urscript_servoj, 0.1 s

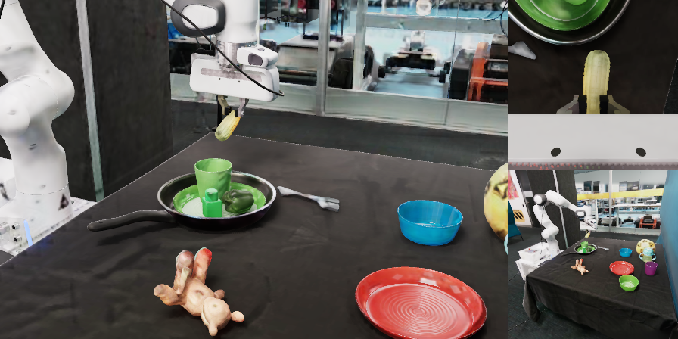R joints 15 -19 13 -142 5 122 -19, 373 204 160, -3 -3 -100, -100 0 3, 15. Camera 913 -956 528, -36 86 -37, 92 39 0
servoj([0.2652, -0.3363, 0.2296, -2.4754, 0.0824, 2.1353, -0.3377])
rq_move(209)

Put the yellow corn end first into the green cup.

servoj([0.2843, -0.4341, 0.0671, -2.5600, 0.2492, 2.1740, -0.6950])
rq_move(255)
